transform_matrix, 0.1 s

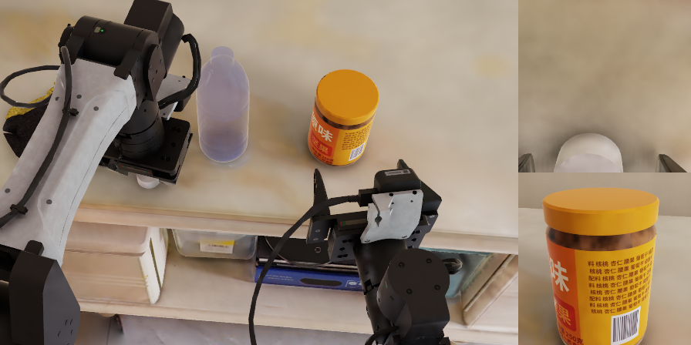R 417 -161 66, 99 14 -2, 14 -99 0, 97. L 451 89 19, 9 -3 -100, -27 -96 0, 54. Camera 13 -14 751, 51 -4 -86, -1 -100 4
right matrix: 0.017 0.139 0.990 0.417 0.005 -0.990 0.139 -0.161 1.000 0.002 -0.018 0.066; gripper: 0.097
left matrix: 0.960 -0.266 0.085 0.451 -0.265 -0.964 -0.025 0.089 0.089 0.002 -0.996 0.019; gripper: 0.054

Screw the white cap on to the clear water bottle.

right matrix: 0.019 0.139 0.990 0.417 0.005 -0.990 0.139 -0.161 1.000 0.002 -0.020 0.066; gripper: 0.098
left matrix: 0.960 -0.266 0.084 0.451 -0.266 -0.964 -0.013 0.091 0.084 -0.009 -0.996 0.017; gripper: 0.053
